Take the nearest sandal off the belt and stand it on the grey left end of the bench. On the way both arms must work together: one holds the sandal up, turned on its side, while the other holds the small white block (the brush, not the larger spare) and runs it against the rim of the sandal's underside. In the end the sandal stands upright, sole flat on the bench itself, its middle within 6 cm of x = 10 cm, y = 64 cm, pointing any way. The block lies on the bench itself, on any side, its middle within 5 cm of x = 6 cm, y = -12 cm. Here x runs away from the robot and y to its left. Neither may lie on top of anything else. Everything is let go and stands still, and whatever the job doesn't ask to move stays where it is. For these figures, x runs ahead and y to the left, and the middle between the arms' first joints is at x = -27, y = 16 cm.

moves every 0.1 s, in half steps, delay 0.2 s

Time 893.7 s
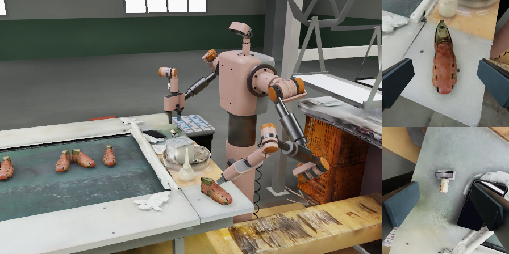C520 R476680774500600500430500428062e479670824 L538677585454571554576499565077e632661585

hold
hold
hold
hold
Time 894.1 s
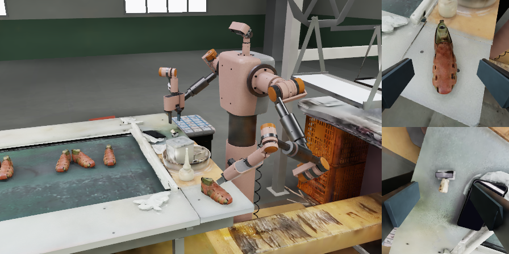C520 R476680774500600500430500428062e479670824 L538677585454571554576499565077e632661585

hold
hold
hold
hold
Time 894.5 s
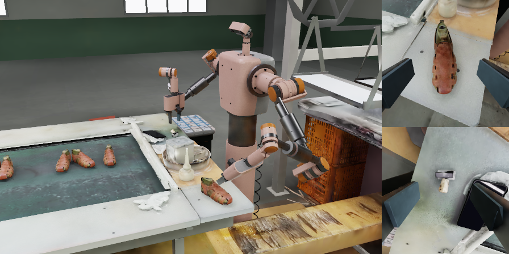C520 R476680774500600500430500428062e479670824 L538676585454571554576499565077e632661585

hold
hold
hold
hold
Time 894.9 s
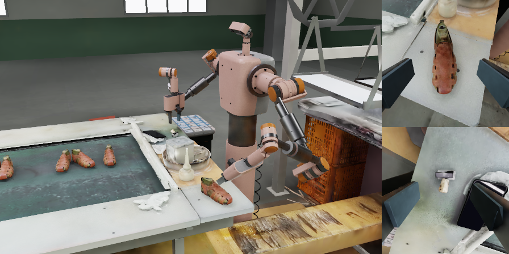C520 R476680774500600500430500428062e479670824 L538676585454571554576499565077e632661585

done
